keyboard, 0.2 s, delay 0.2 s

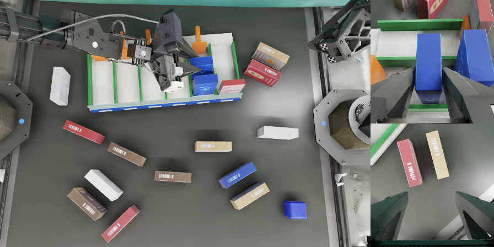R 295 461 288, -33 90 30, 67 0 74, 44. L 49 577 275, 85 51 9, 10 1 -99, 20. Camera 677, 4 98 21, 100 -4 0

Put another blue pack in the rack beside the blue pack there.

R> x1 L> x9
